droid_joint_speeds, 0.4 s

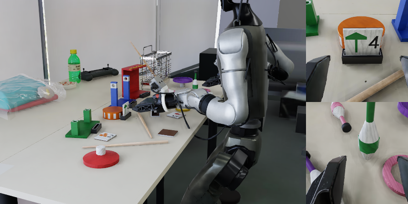R joints 38 -21 -34 -15 32 6 34, 171 -325 48, 94 1 -34, 1 -100 -1, 48. L joints 1 14 -30 -23 -14 19 37, 306 85 48, 97 3 -24, 2 -100 -1, 67. Camera -159 1178 400, 34 -90 -27, -93 -35 0

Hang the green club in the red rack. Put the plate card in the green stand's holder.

[-0.27, -0.13, 0.08, 0.21, -0.06, 0.05, 0.00, 0.43, -0.23, -0.07, 0.11, 0.31, -0.05, -0.05, -0.10, 0.20]
